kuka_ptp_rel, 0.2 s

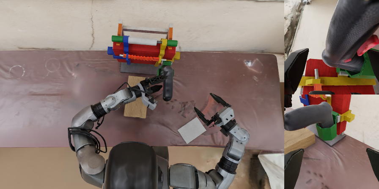R joints 6 -48 -41 -12 42 19 66, 253 -258 208, 74 64 -22, 66 -75 4, 81. L joints -67 39 -57 -2 18 -5 -15, 331 -90 196, 41 -89 -18, -22 9 -97, 81. Camera 158 2 860, 17 -1 -98, 4 -100 2

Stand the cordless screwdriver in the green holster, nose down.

R: GRIP(81.8)
L: PTP_REL {A1 3.59, A2 7.07, A3 2.46, A4 -6.09, A5 -1.53, A6 -0.92, A7 0.39}
L: GRIP(81.8)
